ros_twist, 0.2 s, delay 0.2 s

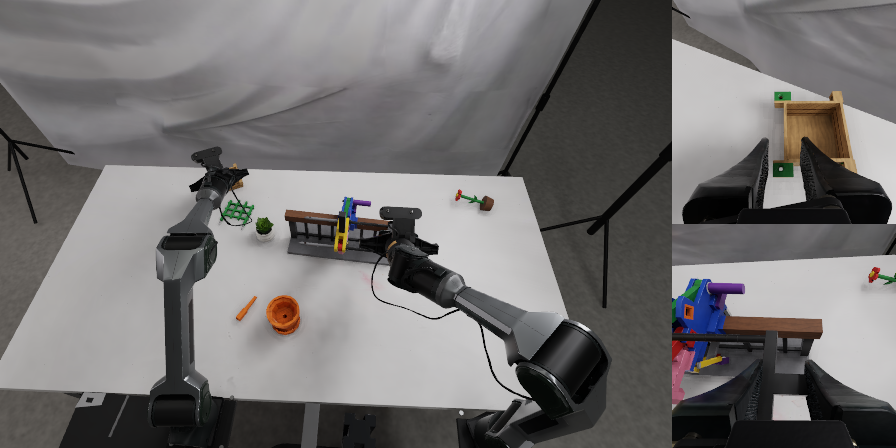R 372 -95 192, 72 -1 -69, -3 -100 -2, 33. L 637 406 63, 63 32 -71, 45 -89 1, 26. Camera -98 10 910, 57 4 -82, 6 -100 0

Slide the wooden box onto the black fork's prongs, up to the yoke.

right_twist: {linear: {x: 0.000, y: 0.000, z: 0.000}, angular: {x: 0.00, y: 0.00, z: 0.00}}
right_gripper: {position: 0.019}
left_twist: {linear: {x: 0.018, y: 0.020, z: -0.025}, angular: {x: 0.00, y: 0.00, z: 0.00}}
left_gripper: {position: 0.027}
